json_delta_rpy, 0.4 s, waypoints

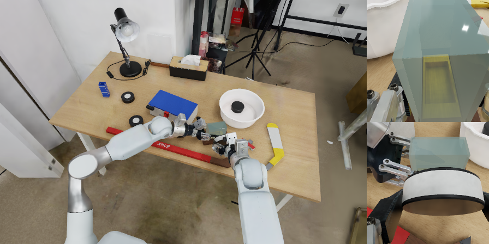R 593 -201 120, 73 36 -58, 44 -90 0, 76. L 679 -170 48, 41 -83 -37, -90 -44 0, 42. Camera 30 -184 952, 58 17 -79, 28 -96 0

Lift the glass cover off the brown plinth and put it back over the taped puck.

{"right": {"position": {"x": 0.4, "y": -0.2, "z": 0.0}, "rotation": {"roll": -0.1, "pitch": 0.0, "yaw": 0.1}, "grip": 0.35}, "left": {"position": {"x": 1.1, "y": -0.3, "z": 43.0}, "rotation": {"roll": -0.3, "pitch": -0.3, "yaw": 0.1}, "grip": 0.00}}
